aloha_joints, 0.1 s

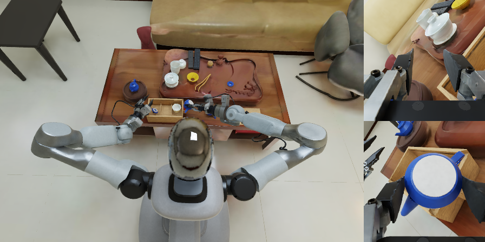R joints -127 -32 82 115 132 -6 -6, 498 -2 147, 42 81 -40, 49 -58 -65, 62. L joints 91 30 -24 -128 -50 -15 -43, 524 233 169, 92 -34 -18, -36 -63 -69, 35. Camera -157 22 1176, 47 1 -88, 4 -100 1
[1.587, 0.530, -0.414, -2.240, -0.872, -0.261, -0.755, 0.38, -2.219, -0.565, 1.426, 2.005, 2.308, -0.108, -0.108, 0.67]

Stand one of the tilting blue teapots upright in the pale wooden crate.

[1.710, 0.515, -0.456, -2.254, -0.659, -0.219, -0.904, 0.38, -2.291, -0.587, 1.444, 1.887, 2.293, -0.134, -0.339, 0.54]
